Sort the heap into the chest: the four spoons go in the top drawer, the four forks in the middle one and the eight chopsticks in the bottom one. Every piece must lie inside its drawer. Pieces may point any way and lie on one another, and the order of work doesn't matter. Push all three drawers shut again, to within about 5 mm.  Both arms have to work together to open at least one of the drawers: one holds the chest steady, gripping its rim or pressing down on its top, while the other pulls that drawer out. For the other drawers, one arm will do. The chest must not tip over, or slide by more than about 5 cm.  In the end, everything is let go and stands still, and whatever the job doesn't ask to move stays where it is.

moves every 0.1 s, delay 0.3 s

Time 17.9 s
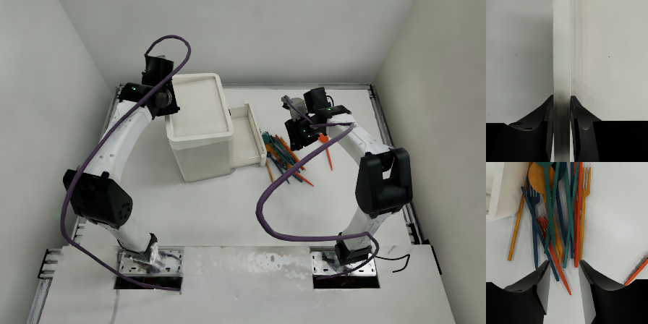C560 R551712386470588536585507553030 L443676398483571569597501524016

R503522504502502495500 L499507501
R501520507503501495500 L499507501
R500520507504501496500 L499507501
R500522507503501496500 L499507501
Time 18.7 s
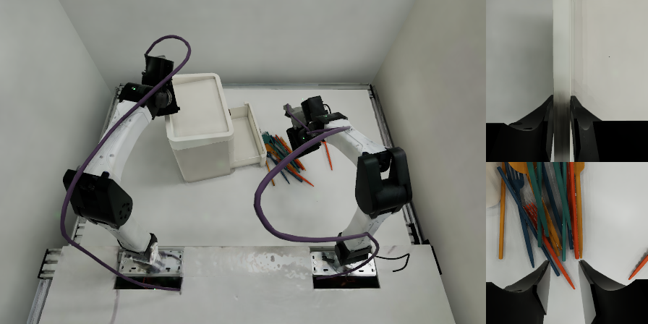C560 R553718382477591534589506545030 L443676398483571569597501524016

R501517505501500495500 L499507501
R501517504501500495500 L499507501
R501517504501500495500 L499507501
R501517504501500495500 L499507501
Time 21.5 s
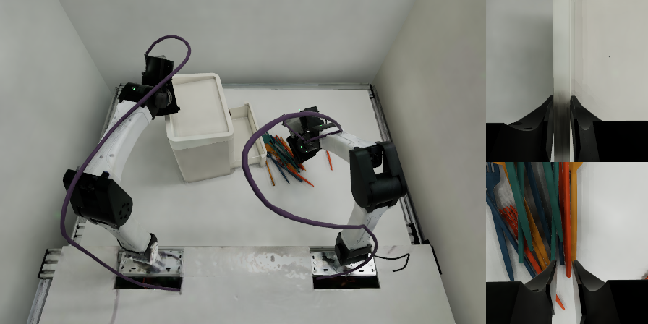C560 R555730383480592535586499551015 L443676398483571569597501524016

R500502500 L499507501
R501502499 L499507501
R501502499 L499507501
R501503499 L499507501
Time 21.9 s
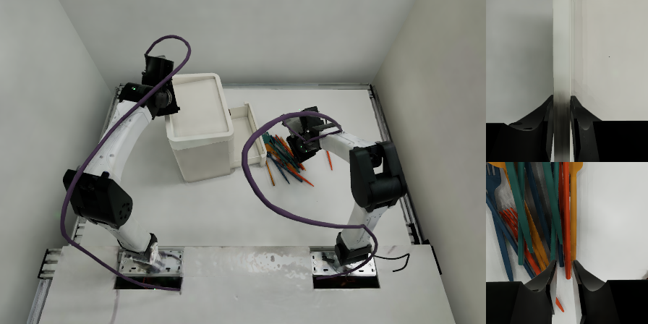C560 R555730384480591536586499551015 L443676398483571569597501524016

R501502499 L499507501
R501502499 L499507501
R500502499 L499507501
R500502499 L499507501
R500502499 L499507501
R501502499 L499507501
R501502499 L499507501
R501502499 L499507501
R500502499 L499507501
R500502499 L499507501
R500502499 L499507501
L499507501
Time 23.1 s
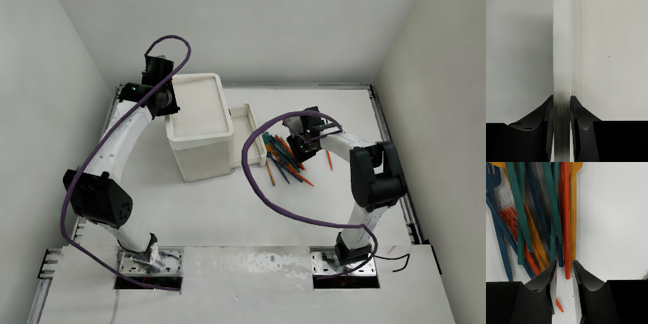C560 R555730384479591535586500552015 L443676398483571569597501524016

L499507501
L499507501
L499507501
L499507501
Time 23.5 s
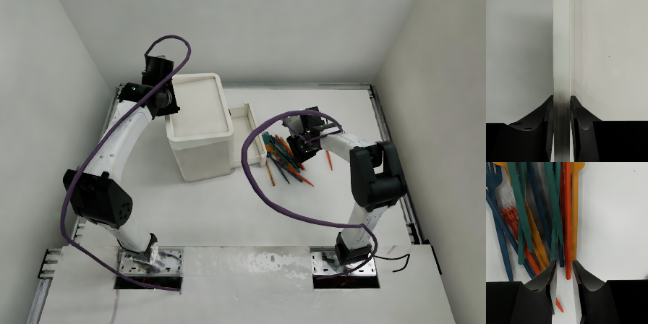C560 R555730383478591535585500552015 L443676398483571569597501524016

R501502501 L499507501
R501504501 L499507501
R501507501 L499507501
R501509501 L499507501
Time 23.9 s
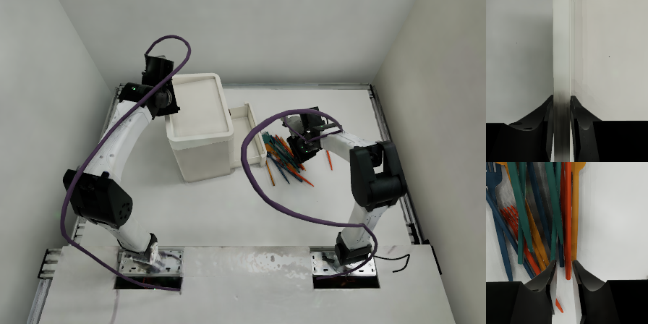C560 R555731383478591534585501553015 L443676398483571569597501524016

R500506501 L499507501
R500506502 L499507501
R500506502 L499507501
R500505502 L499507501
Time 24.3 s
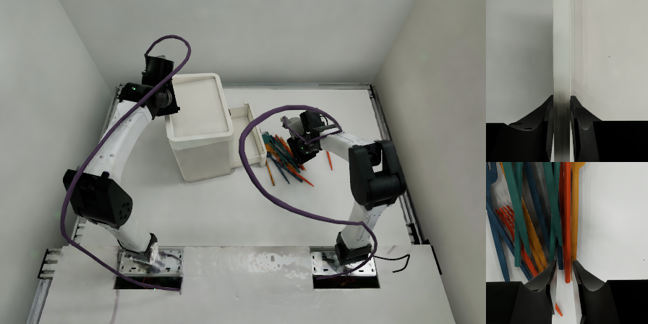C560 R556733383478591534585501553015 L443676398483571569597501524016

R500506501 L499507501
R500507501 L499507501
R500505502 L499507501
R500500500 L499507501
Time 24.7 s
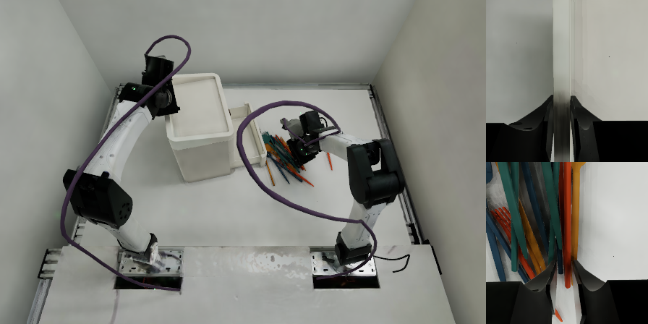C560 R556735383478591534585501553015 L443676398483571569597501524016

R500500500 L499507501
L499507501
L499507501
R500500499500500500485 L499507501
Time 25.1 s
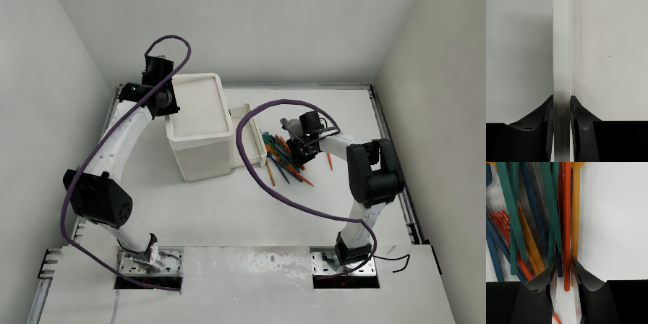C560 R555735384477591535585501553015 L443676398483571569597501524016

R500500499500500500485 L499507501
R501501499499500500492 L499507501
R501501499499500499494 L499507501
R501501499499500499494 L499507501
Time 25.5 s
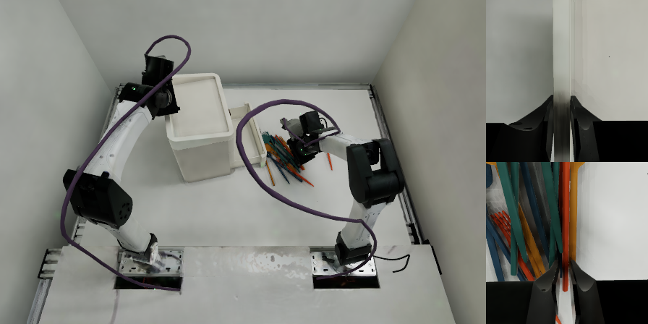C560 R555735384477591535585501553008 L443676398483571569597501524016

R501500499499500499494 L499507501
R501488499 L499507501
R501475499 L499507501
R501463499 L499507501
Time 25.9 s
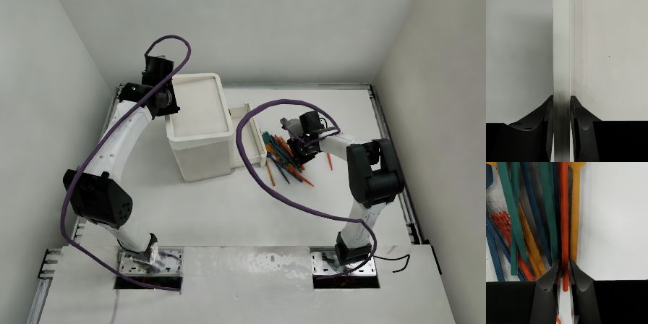C560 R555735384477591535585501553007 L443676398483571569597501524016

R500451501 L499507501
R500443503 L499507501
R500439502504500501494 L499507501
R501453501 L499507501
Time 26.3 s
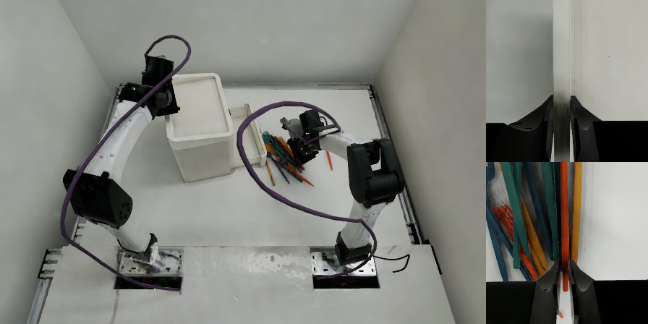C560 R556733383478592532585502553007 L443676398483571569597501524016

R501468498 L499507501
R501480497 L499507501
R500485497 L499507501
R499484500 L499507501
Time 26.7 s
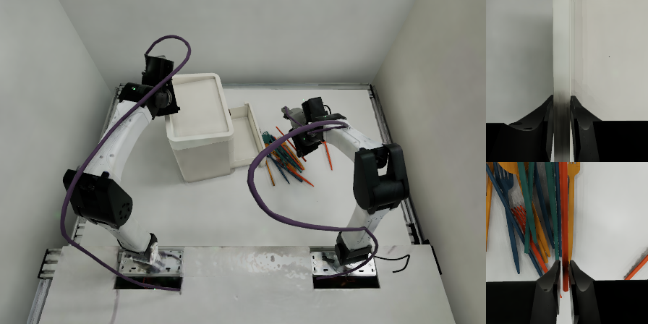C560 R555721385477591534585501553007 L443676398483571569597501524016

R499483502 L499507501
R499483502 L499507501
R499483503 L499507501
R499483503503500500494 L499507501
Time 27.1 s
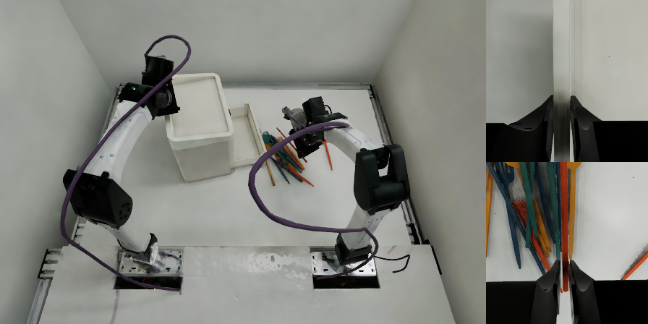C560 R556721383478592532585502553007 L443676398483571569597501524016

R499483503503500500494 L499507501
R499483503503500500494 L499507501
R499483504504500500494 L499507501
R499482505504500501494 L499507501
R499483505504500501494 L499507501
R499485504503500500494 L499507501
R499485503503500500494 L499507501
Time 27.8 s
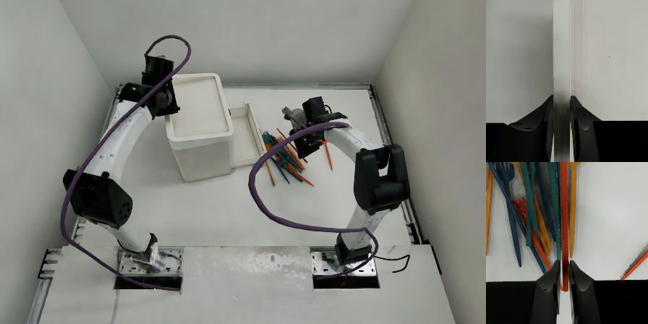C560 R556721383478592532585502553007 L443676398483571569597501524016

R499486503503500500494 L499507501
R499487503503500501494 L499507501
R499487503503500501494 L499507501
R499487503503500500494 L499507501
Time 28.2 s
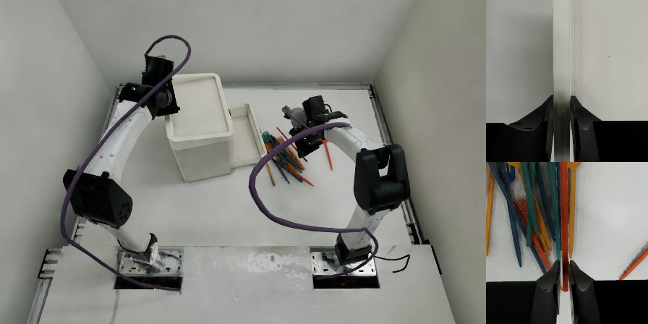C560 R556720383478592532585502553007 L443676398483571569597501524016

R499487503503500500494 L499507501
R499487503503500501494 L499507501
R499487503504500501494 L499507501
R499487503504500501494 L499507501
R499487503504500500494 L499507501
R488483512504504501494 L499507501
R476479521503508502494 L499507501
R469476528503512502494 L499507501
R463481530502514502494 L499507501
R465489524498516501494 L499507501
R469493520497518501494 L499507501
R468491521497518501494 L499507501
